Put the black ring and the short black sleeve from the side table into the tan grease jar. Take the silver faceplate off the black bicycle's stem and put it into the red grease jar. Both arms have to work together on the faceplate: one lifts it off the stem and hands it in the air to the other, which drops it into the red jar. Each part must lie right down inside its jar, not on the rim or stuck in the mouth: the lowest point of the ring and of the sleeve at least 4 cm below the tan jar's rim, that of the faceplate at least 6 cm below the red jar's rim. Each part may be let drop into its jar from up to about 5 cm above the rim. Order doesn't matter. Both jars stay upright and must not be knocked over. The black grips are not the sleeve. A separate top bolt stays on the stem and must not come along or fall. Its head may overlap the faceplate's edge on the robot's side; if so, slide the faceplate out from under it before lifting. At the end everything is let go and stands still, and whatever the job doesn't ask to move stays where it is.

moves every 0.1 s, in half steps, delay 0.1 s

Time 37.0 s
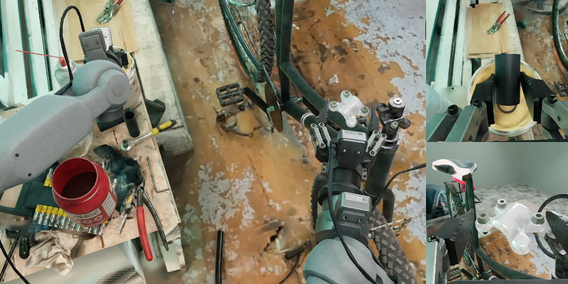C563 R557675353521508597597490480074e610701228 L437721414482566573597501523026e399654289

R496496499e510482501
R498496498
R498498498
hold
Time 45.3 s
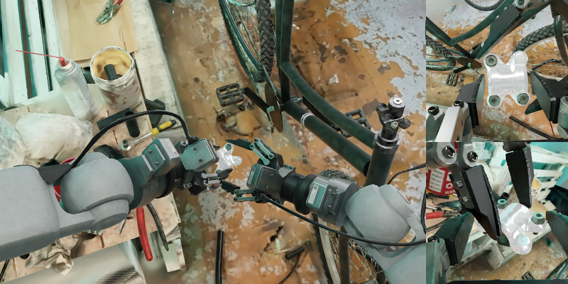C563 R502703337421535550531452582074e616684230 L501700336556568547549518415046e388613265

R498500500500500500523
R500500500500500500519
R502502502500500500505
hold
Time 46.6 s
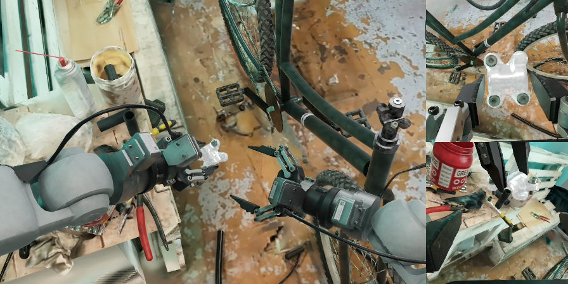C563 R510702330420535550530451582095e621680220 L494697337556568547550518415046e381615260

R533528472 L434502501498484496490
R527526472 L435504498497482494490
R526526470 L431508495495480495490
R528530470 L429510493495478495490
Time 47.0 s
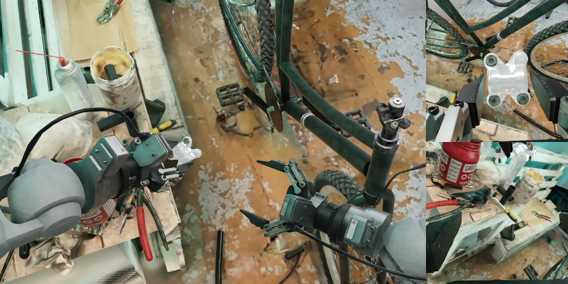C563 R515705324420535550530451582095e623679213 L481698337552567553561515422046e373619252

R520522481 L455506496498486496490
R509512493 L455506494497486494490
R504506499e498510496 L437506496497480494490
R504506501e498510498 L427510495495478495490e461536449
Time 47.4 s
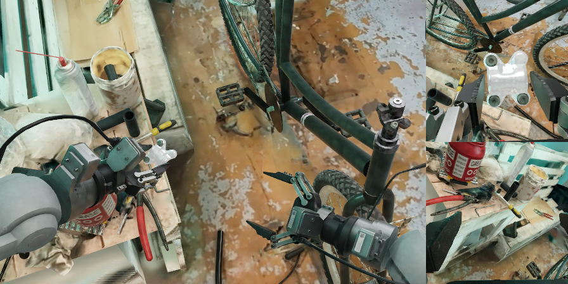C563 R517708321420535549530451582095e625678208 L469699336547566558571511430046e365625245

R504504501 L455506496498486496490e480514466
R502504502 L453506496498486496490
R502504502 L439506496497482494490
R502504502 L427510497497478492490
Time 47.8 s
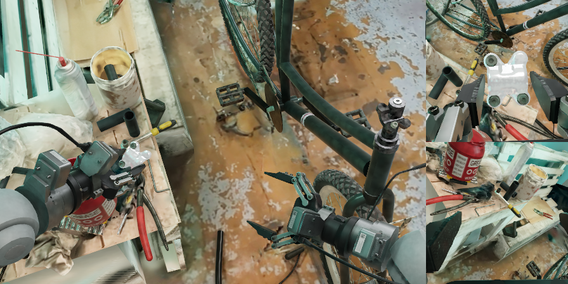C563 R518708321420535550530452582095e624679208 L458701335541566562579507440046e359632237

R504504501 L455504498497486494490e481530464
R504504501 L457506497498490496490e483536464
R502504502 L439508498500488498490
R502502502 L433512499499486494490
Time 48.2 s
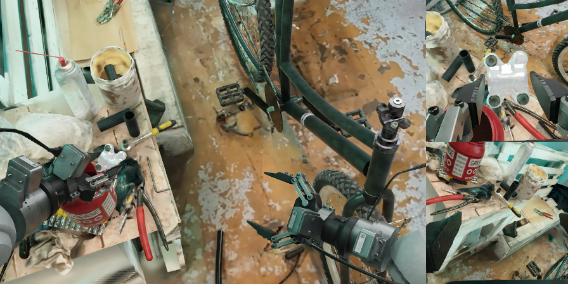C563 R518708321421535550530452582095e624679208 L446703335536567565586505449046e354644228

L464502499499492492490e503448463
L464500499501496496490e517336459
L457510497e525282460
L449518497e529264462
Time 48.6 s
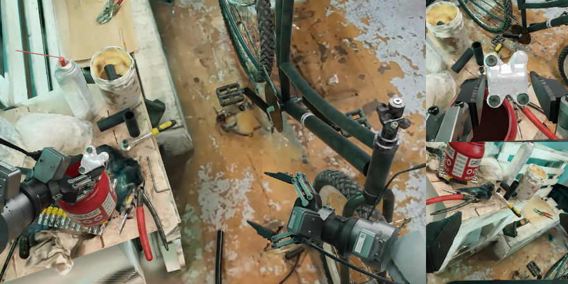C563 R518708321421535550530452582095e624679208 L440704334534566567588502453046e351663222

L445518499e534250465
L447518499e539242471
L456514500e542240480
L462512499e545242490
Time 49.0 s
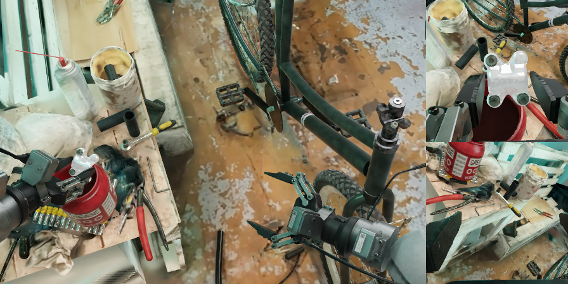C563 R518708321421535550530452582095e624679208 L434705334535565567588501453046e350661217

L468510500e548250498
L476508501e549264506
L484506500e550270510
L488502502e550272514
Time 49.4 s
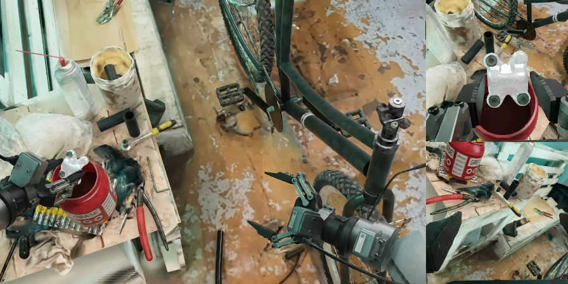C563 R518708321421535550530452582095e624679208 L429707334534566567588502453046e350657214

L492502501e551272518
L496502501e551274520
L496502501e551274520
Le551274520
Le551274520
L496514501
L494528499
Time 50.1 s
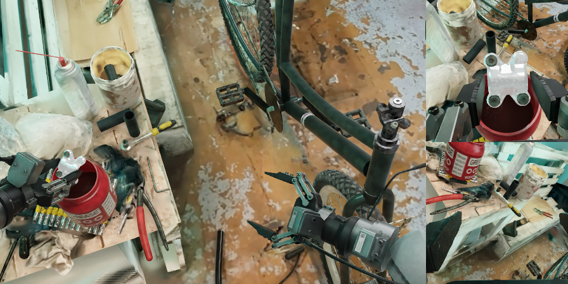C563 R518709321421535550530452582095e624679208 L428707334534566567588502453046e350656213

L494536497
L494538497
L496524499498498498522
L498510498498498498522
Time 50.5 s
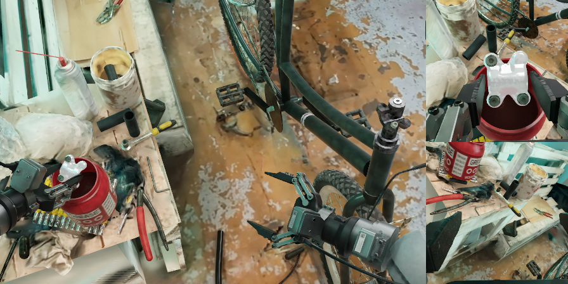C563 R518709321421535550530452582095e624679208 L427713334534566567589502454047e350656213

L498500500500500500518
L498498500500500500505
hold
hold
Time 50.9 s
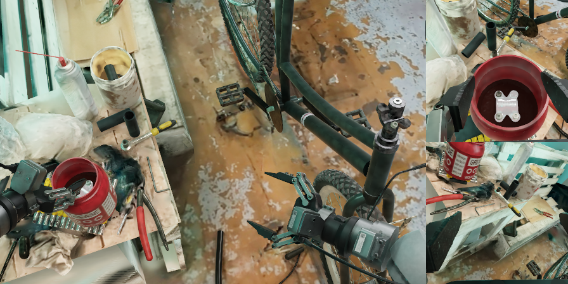C563 R518709321421535550530452582095e624679208 L427714334534566567589501454066e350656212

hold
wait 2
L492476487
L486452474
L486434470e500522452
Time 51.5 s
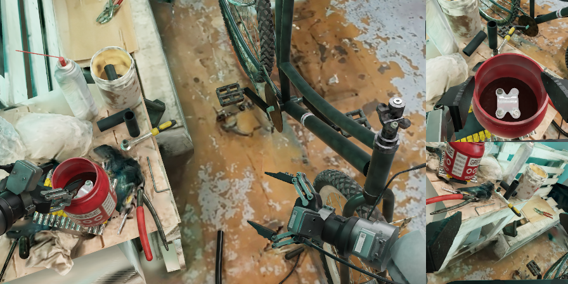C563 R518709321421535550530452582095e624679208 L425711332533567567589501454066e350656210

L490434467e502522453
L492432469
L488434467
L491464481
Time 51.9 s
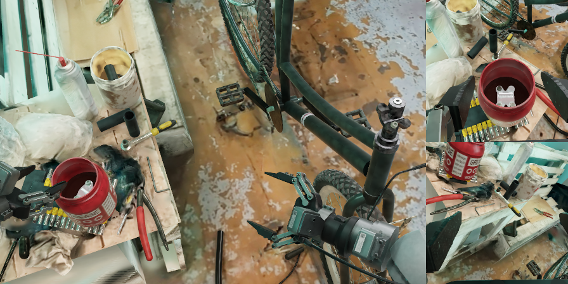C563 R518709321421535550530452582095e624679208 L422698326534566567589500454066e350656201

L499490494
L504504498
L504502498
L504502498
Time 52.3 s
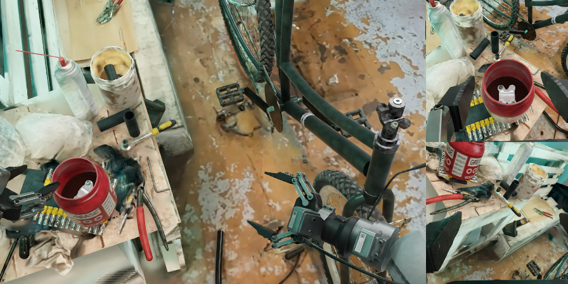C563 R518709321421535550530452582095e624679208 L421695324533566567589501455066e351651198

L504502498
L504502498
L504502498
hold
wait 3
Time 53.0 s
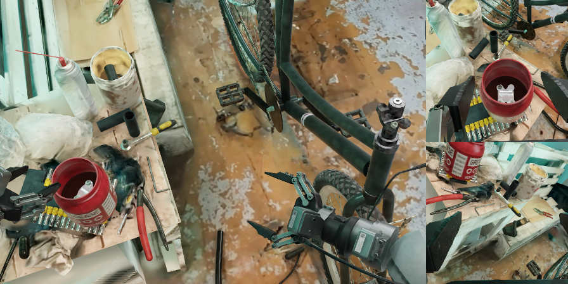C563 R518709321421535550530452582095e624679208 L421695324534566567589501454066e351651198

hold
hold
hold
hold
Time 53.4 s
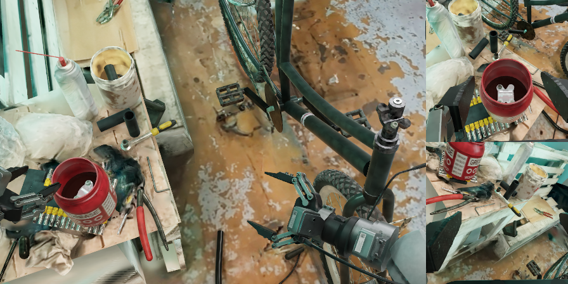C563 R518709321421535550530452582095e624679208 L421695324534566567589501454066e351651198

hold
hold
hold
hold
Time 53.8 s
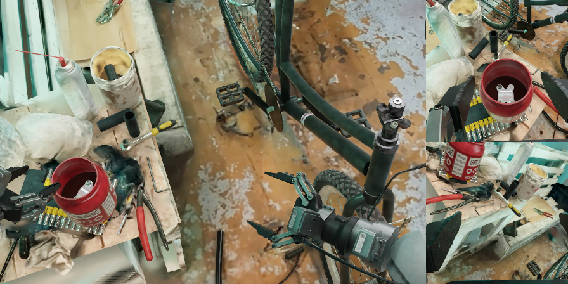C563 R518709321421535550530452582095e624679208 L421695324534566567589501454066e351651198

done
